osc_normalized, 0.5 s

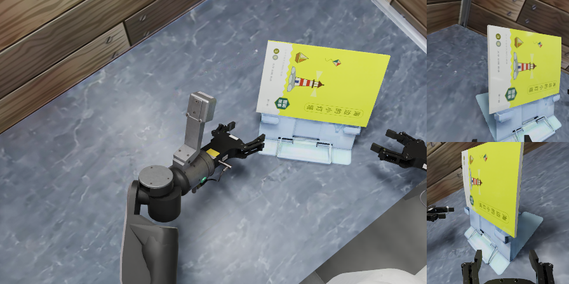R 197 -416 86, 90 26 -35, 6 -86 -50, 70. L 392 -189 88, 10 -86 -50, -89 -31 34, 70. Camera 184 52 965, 25 -19 -95, -60 -80 0

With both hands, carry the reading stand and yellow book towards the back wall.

[0.000, 0.000, 0.000, 0.000, 0.000, 0.000, -1.00, -0.030, -0.079, -0.016, -0.008, 0.020, -0.059, -1.00]
